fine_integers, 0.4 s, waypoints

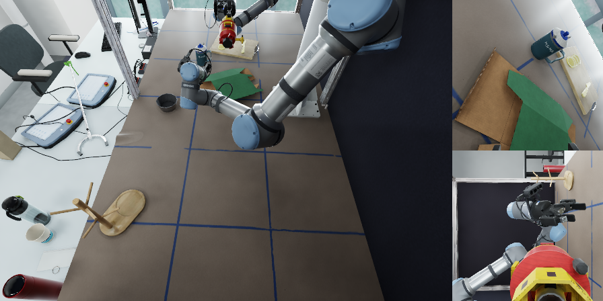R 416 -233 356, 0 100 -9, -1 -9 -100, 71. L 538 56 210, -10 -75 -65, -53 -51 67, 70. Camera 397 1103 1008, 1 -57 -82, -100 -3 1
41559,-23285,35578,-16563,112,58,7063,53805,5637,20998,21827,-6865,1806,7019

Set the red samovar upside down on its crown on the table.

43242,-12613,35504,-16560,101,61,3083,45891,12254,31198,16569,-1569,666,6989
